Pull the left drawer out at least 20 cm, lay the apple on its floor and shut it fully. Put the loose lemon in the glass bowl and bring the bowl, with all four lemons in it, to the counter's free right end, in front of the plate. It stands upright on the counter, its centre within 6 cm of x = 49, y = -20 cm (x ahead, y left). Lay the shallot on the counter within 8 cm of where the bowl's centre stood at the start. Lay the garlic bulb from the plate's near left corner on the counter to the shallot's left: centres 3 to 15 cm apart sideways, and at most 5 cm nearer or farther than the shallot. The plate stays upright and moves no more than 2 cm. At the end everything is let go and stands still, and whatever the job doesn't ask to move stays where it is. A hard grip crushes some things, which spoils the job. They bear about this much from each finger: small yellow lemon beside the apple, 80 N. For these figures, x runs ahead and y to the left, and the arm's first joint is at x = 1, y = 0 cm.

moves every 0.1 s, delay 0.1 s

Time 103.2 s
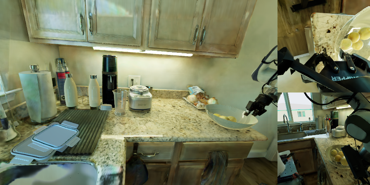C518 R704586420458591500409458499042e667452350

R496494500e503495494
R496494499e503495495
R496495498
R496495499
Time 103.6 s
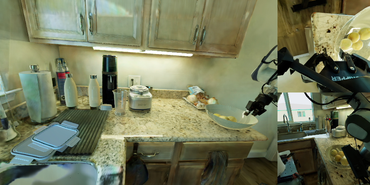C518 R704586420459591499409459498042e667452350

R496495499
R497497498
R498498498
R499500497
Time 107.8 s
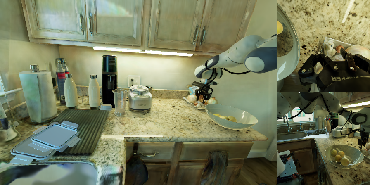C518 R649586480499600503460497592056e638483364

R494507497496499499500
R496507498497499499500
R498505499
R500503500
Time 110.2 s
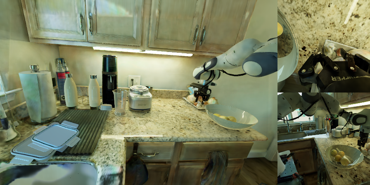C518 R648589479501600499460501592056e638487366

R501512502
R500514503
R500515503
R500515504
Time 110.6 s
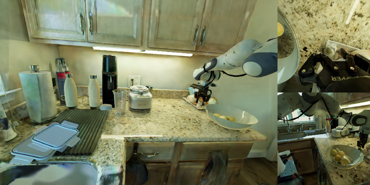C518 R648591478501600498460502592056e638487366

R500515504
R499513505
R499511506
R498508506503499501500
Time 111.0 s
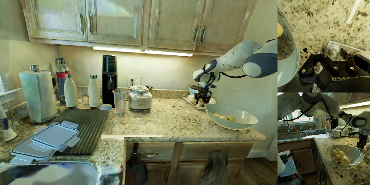C518 R649594477501600497460503592056e638488366

R498506507503499502500
R498505507503499502500
R498505507503499502500
R499505507503499501500
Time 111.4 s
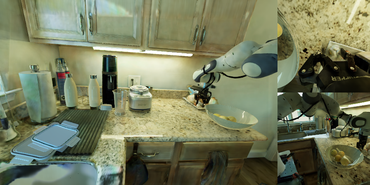C518 R649595477501600498461503592056e638488366

R499505506
R500504504
R500502503
R500501502
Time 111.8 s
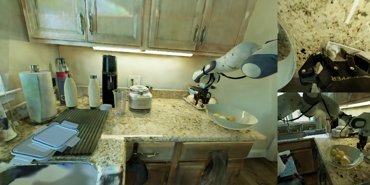C518 R648596478501600500460501592056e637489366

R500499502500500501460
R500499501500500501460
R500499501500500501460
R500499501500500500460
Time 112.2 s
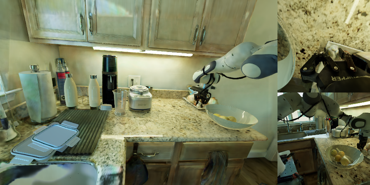C518 R648596478500600500460500592041e638489366

R500499500499500500462
R500499500499500500462
R500499500499500500462
hold
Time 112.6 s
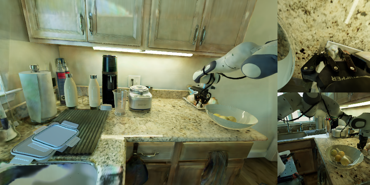C518 R648596478500600500460500592038e638489366

hold
hold
hold
hold
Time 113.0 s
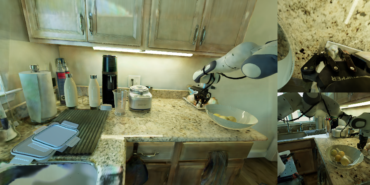C518 R648596478499600500460500592038e638489366

hold
hold
hold
R501486500
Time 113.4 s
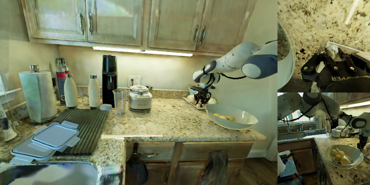C518 R648596478499600499459500591038e638489366

R501472500
R492460495
R483452487500499500490
R460461472500497500490
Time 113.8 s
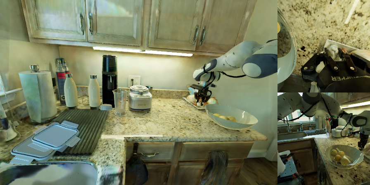C518 R648591479501600500458501591038e638487365

R442474456500495501490
R429488443499494500490
R426495437500494500490
R427497437501494500490e469455455
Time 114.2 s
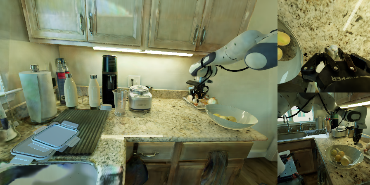C518 R631583472500600499451501587038e631479359

R431497438501494500490e476458456
R432495439501493501490
R432493440501493502490
R431493441502493502490
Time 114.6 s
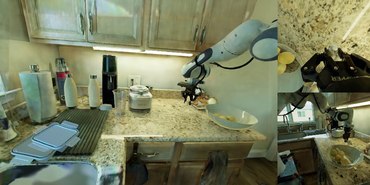C518 R607584457501600498443502582038e621472349

R430493441502494501490
R430494441502494501490
R430495442501493501490
R431495444501493501490
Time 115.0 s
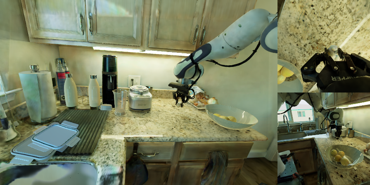C518 R584583442501600498436502577038e615467339

R432495446502493501490
R433495447502494502490e492488475
R432495448502493502490e492491478
R431497449501493502490
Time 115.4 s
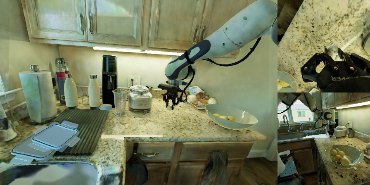C518 R561583427502600499429502570038e609466331

R430498451501493502490
R443514462502495501490
R457532471502497500490
R477541486
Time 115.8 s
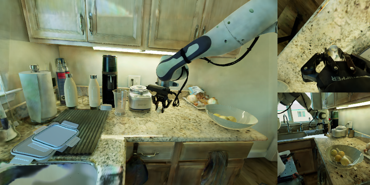C518 R540583412500600498423501564038e606467327

R490543497
R496536504
R496528504
R494517503501502503490
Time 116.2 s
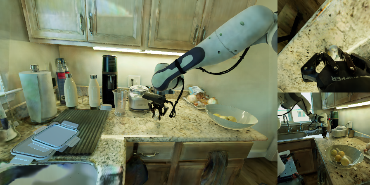C518 R538594409503600499421503562038e602474327

R493508501501502503490
R493503500500502503490
R493501499500502503490
R494502498500502503490
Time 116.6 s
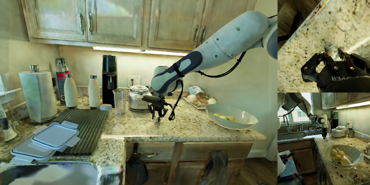C518 R537597410503600500421503562038e601476328

R495503497500502503490
R497503498500502502520
R498502499501501502520
R500501499501501501520
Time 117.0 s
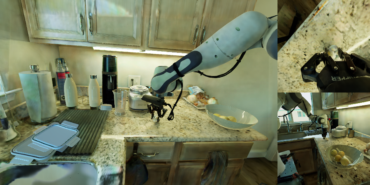C518 R536597410501600499422501563042e601476328

R501501499500501501513
R502500498
R503500498
R502499498
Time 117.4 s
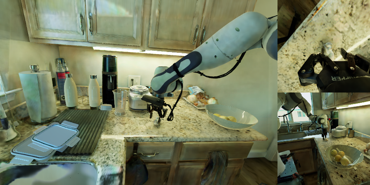C518 R535598410500600500423500563058e601476328

R502499499
R501498499
R501498499
R500498499
R500498499
R500498499
R500498499
R500498499
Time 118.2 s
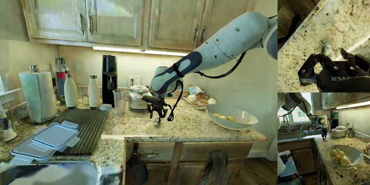C518 R536598410500600500423500564058e601476328

hold
hold
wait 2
R501486500
R501472500
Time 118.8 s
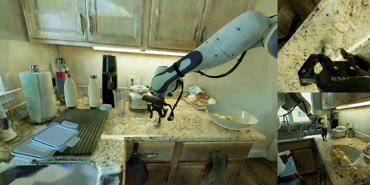C518 R536597410500600499423500564058e601475328

R518460510501498499487
R537454520502497499487
R561465531503495498490
R575479537503493499500
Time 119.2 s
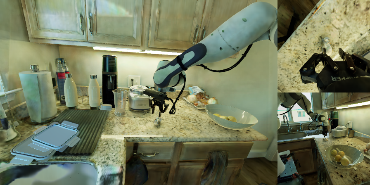C518 R539588414498600502423497564045e605470328

R582491541504491499500
R583497543505491500500
R581499543506491500500
R578497542506491500500
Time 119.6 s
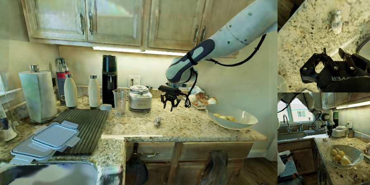C518 R563584427497600505420495559045e612463331

R575496542506491501500
R574495543505491501500e530489521
R573495544505491502500e532492523
R572495545505491502500
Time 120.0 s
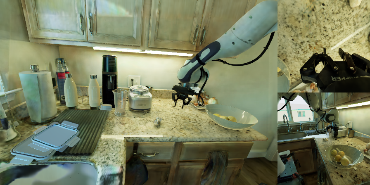C518 R587584441496599510416491553045e620460337

R572495546505490502500
R570496547506490502500
R568497549506491502500
R566498552506491502500
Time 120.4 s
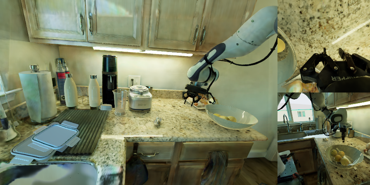C518 R610583454494599515413488547045e630459345

R563498558506491502500
R562499564506491501500
R561503568506491501500
R561507570505491501500
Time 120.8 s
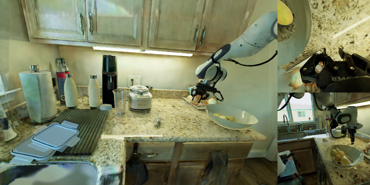C518 R632580467491597520410483540045e640460352

R551519565504491501500
R543529562503492501500
R523536548501493500500
R506540536500494500500
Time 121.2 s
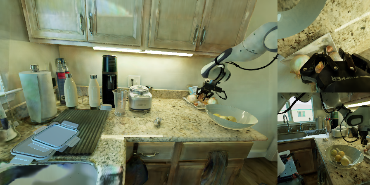C518 R650582483488596525408480535045e648469360

R496532524500495500500
R492522517500496500500
R494512513500497500500
R498506511500497499500
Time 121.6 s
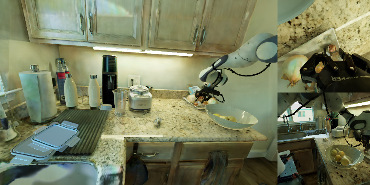C518 R650589488487596524408480533045e650477365

R499505509
R500506507e504511505
R501507506e504510505
R502506504
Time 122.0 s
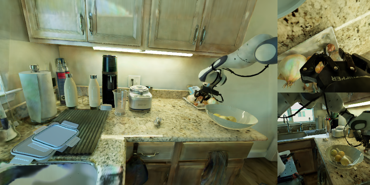C518 R650590489487596525408479532045e650479366

R502503503
hold
R499498500
R499498499
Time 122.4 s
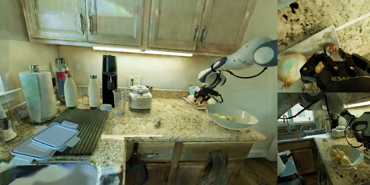C518 R650591491488596524407480531045e651481367

R499498498
R500499498
R500499498
R500499498
R500499498
R500499498
R500499498
R500499498
R500499498
R500499498
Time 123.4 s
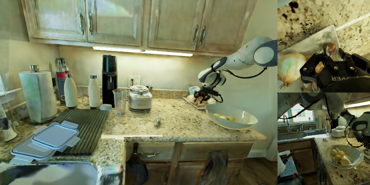C518 R650591491488596524407480530045e651481367

R500499498
R500499498
R500499498
R497503501
R494508504
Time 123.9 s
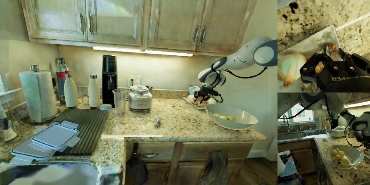C518 R650591491488596524407480531045e651481367

R494513506
R495517507
R498519509
R499516510
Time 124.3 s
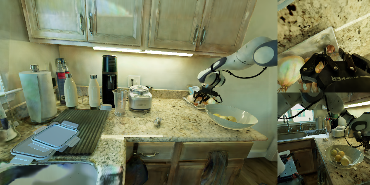C518 R648593490487596523407480531045e651481367

R500515513
R500514514
R500515514
R499516514
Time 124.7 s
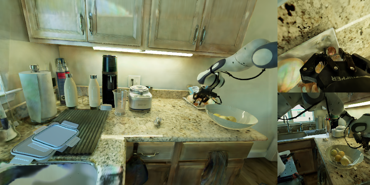C518 R648595490487597523407480531045e651483368

R499515514
R499513513
R500510513
R500508512
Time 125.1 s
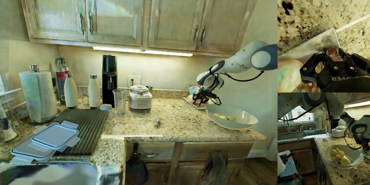C518 R648598490487597522407481531045e651485369

R500506512
R500506511
R500506511
R500506510
